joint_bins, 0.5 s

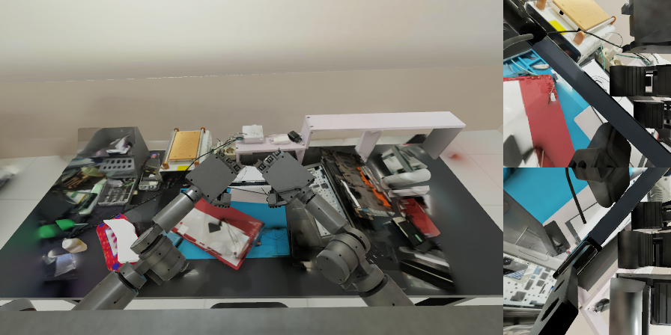R joints -101 108 -135 103 -14 -8 143, 497 -80 216, 43 0 -90, -89 -18 -42, 5, tips -62 -81 124, -64 -104 128, -31 -93 95, -6 -90 64. L joints -97 -87 -52 90 -142 -1 -17, 505 76 199, 30 7 -95, 93 -25 27, 7, tips -57 96 112, -60 124 119, -24 107 101, -11 105 32. Torso joints 37. Base. Camera 59 -2 748, 69 -1 -73, -1 -100 1

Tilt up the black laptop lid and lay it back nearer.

115 123 127 124 127 148 123 0 128 128 128 128 128 128 128 128 128 128 128 128 152 118 113 125 135 104 145 0 128 128 128 128 128 128 128 128 128 128 128 128 128 128 128 128
